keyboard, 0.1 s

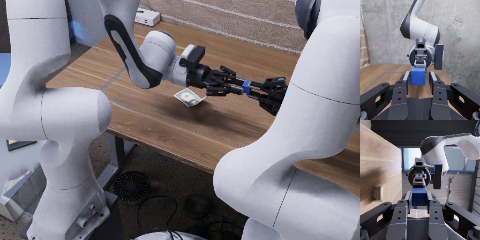R 218 671 830, -91 0 42, 0 -100 -1, 24. L 177 672 848, 91 0 -41, -41 0 -91, 32. Camera 864, 0 69 72, 100 0 0

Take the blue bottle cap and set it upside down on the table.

R> d1 s1 x24 L> a1 w1 z29
